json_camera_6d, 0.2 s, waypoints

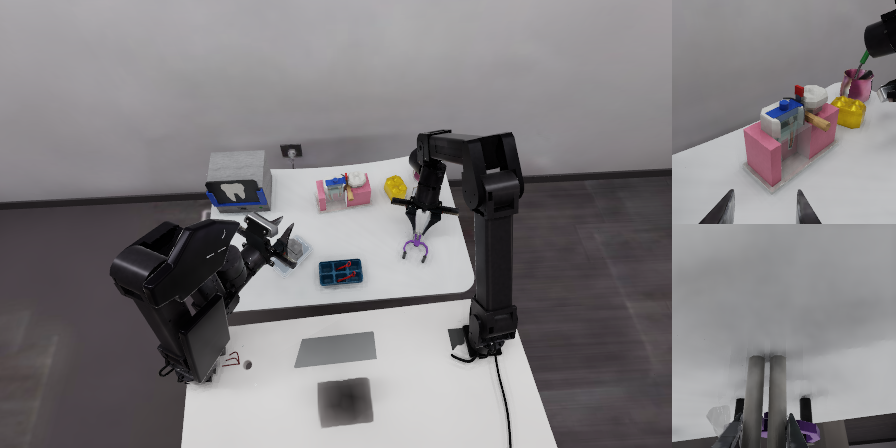R 223 18 985, -7 83 55, 97 19 -16, 21. L -119 0 863, 55 -67 50, 83 49 -26, 28. Camera 931, -2 -46 -89
{"right": {"position": [0.223, 0.018, 0.985], "rotation": [0.237, -0.525, 0.817, 0.969, 0.187, -0.161], "gripper": 0.021}, "left": {"position": [-0.119, 0.000, 0.863], "rotation": [0.071, -0.562, -0.824, 0.832, 0.489, -0.262], "gripper": 0.028}}

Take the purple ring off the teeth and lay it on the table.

{"right": {"position": [0.221, 0.010, 0.982], "rotation": [0.224, -0.544, 0.808, 0.972, 0.189, -0.142], "gripper": 0.033}, "left": {"position": [-0.119, 0.000, 0.863], "rotation": [0.071, -0.562, -0.824, 0.832, 0.489, -0.262], "gripper": 0.029}}
